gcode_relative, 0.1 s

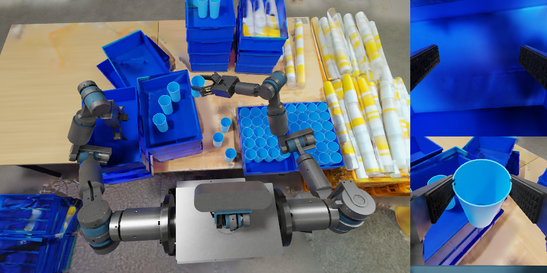R 586 60 445, 52 66 -54, 79 -62 1, 61. L 419 410 333, 3 1 -100, -100 0 -3, 93. Camera 1 55 1271, 36 -2 -93, -5 -100 0

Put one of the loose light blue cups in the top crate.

T1 G91 G1 X-3.8 Y19.9 Z-4.3 A0.4 B-0.3 C1.9 S35.4
